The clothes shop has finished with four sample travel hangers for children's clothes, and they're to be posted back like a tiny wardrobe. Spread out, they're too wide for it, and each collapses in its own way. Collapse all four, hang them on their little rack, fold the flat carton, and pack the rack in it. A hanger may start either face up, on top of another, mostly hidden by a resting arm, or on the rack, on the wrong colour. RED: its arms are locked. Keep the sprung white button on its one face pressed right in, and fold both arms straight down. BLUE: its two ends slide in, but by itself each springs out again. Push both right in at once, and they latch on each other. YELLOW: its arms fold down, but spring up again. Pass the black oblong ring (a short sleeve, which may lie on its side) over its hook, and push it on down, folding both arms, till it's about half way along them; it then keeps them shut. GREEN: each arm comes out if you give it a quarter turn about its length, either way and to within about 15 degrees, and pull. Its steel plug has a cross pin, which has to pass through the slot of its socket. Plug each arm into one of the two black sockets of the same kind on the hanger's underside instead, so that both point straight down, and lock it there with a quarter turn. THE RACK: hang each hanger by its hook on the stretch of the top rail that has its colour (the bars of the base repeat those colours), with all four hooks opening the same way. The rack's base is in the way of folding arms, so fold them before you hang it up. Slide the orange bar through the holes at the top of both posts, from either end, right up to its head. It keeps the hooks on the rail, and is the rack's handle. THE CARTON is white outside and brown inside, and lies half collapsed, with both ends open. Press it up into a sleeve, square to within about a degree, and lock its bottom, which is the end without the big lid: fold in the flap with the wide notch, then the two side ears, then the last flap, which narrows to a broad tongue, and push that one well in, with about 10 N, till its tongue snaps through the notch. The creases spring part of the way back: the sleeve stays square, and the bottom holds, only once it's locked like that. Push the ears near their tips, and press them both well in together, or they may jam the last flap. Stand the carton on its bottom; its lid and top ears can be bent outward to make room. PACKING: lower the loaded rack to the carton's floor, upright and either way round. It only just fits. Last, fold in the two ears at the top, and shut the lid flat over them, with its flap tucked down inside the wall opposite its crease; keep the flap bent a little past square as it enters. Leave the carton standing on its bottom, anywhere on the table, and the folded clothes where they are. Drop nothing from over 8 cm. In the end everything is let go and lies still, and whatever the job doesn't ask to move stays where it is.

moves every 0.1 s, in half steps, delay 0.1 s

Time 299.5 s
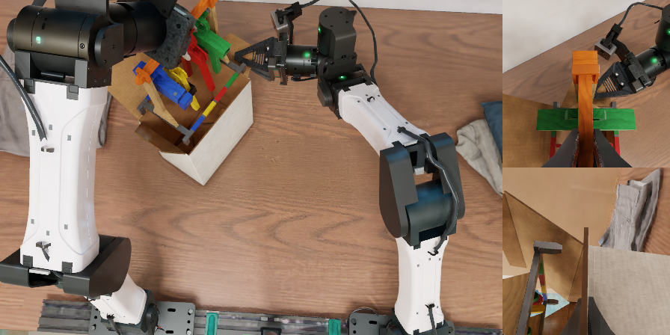C573 R488678360401511512513598515003 L474630345542571557581499442008

hold
hold
hold
L500504502
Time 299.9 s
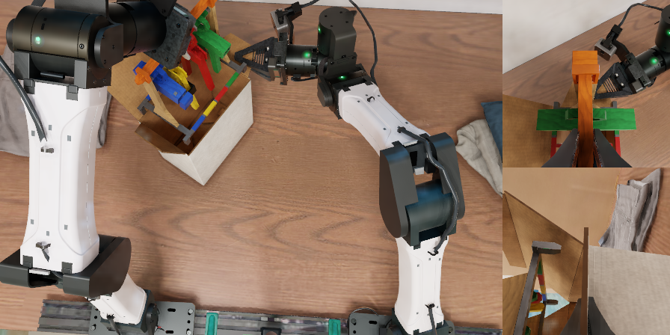C573 R488678360401511512513598515003 L474630345542570558581500442008

L500504502
L500504502
L502506502
L502506500
